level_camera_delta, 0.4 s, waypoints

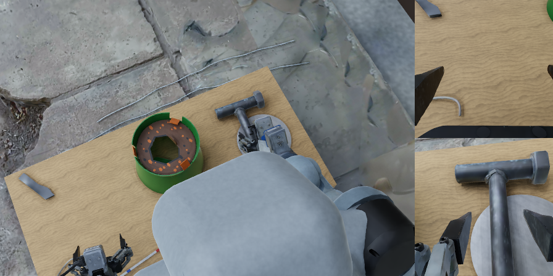R 114 1269 520, -27 70 66, 93 0 37, 56. L -262 1258 227, -22 61 77, 96 -1 28, 101. Camera 1481, 0 93 37, 100 0 0

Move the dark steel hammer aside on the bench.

R501502511499502500499
